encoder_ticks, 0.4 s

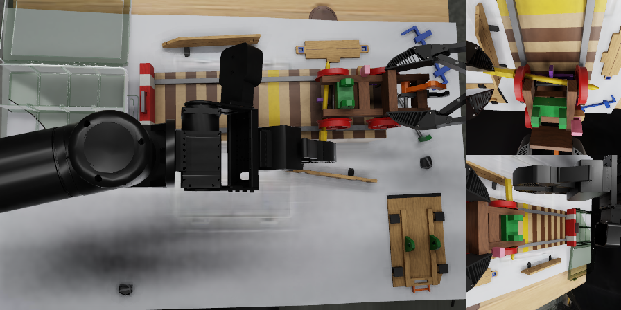R joints -52 -75 67 -88 -43 -8 70, 421 -282 148, 0 80 -61, 100 0 0, 60. L joints -61 26 -86 -104 147 12 36, 335 -191 107, 0 -78 -62, 0 -62 78, 21. Camera 295 -1 699, 7 -10 -99, -1 -100 9
1455,1197,2810,1049,1561,1956,2845,60,1350,2339,1069,867,3725,2189,2461,21

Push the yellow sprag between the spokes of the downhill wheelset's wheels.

1455,1198,2810,1050,1561,1956,2845,20,1335,2402,1090,805,3754,2201,2482,22
